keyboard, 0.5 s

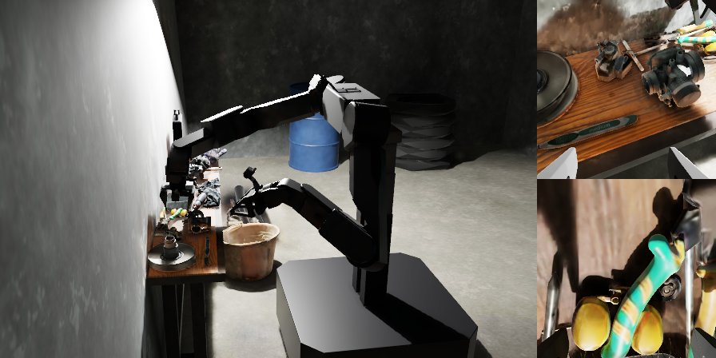R -321 761 1791, -9 99 7, -99 -8 -7, 71. L -98 668 1570, -88 43 22, 25 1 97, 54. Base. Camera 796, 0 34 94, 100 0 0

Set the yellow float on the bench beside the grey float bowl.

R> d2 f13 w3 l1 x1 L> x1
